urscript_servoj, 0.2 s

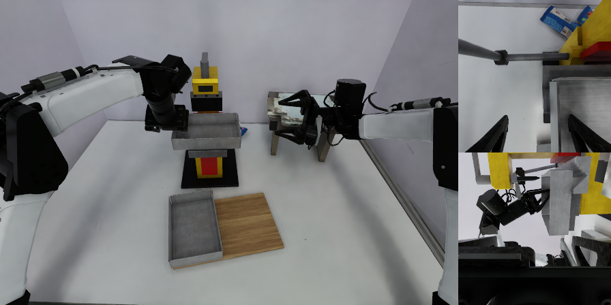R joints 11 122 88 22 -79 -102, 457 -137 240, -3 100 -4, -2 -4 -100, 95. L joints -29 127 126 -66 -16 -29, 477 183 183, 47 7 -88, 6 -100 -4, 70. Camera -85 3 589, 75 0 -66, 1 -100 1
servoj([0.1998, 2.1351, 1.5365, 0.3803, -1.3861, -1.7775]) # right
rq_move(1) # right
servoj([-0.5111, 2.2188, 2.2070, -1.1443, -0.2825, -0.5138]) # left
rq_move(68) # left

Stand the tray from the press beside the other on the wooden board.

servoj([-0.5200, 2.2173, 2.2143, -1.0939, -0.2984, -0.5301]) # left
rq_move(69) # left
